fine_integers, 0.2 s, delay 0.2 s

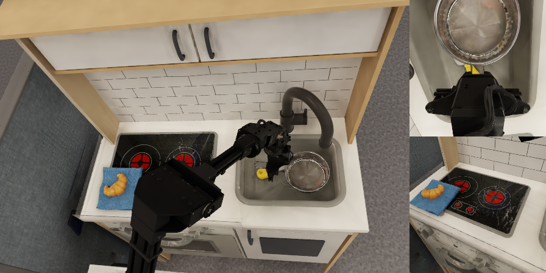R 336 -217 74, 1 -1 -100, -99 11 -1, 19. Camera 1 -237 808, 48 23 -85, 13 -97 -19
33567,-21659,7406,20886,-23400,232,1948

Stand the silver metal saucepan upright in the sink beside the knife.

33327,-21800,4358,20874,-23583,120,430
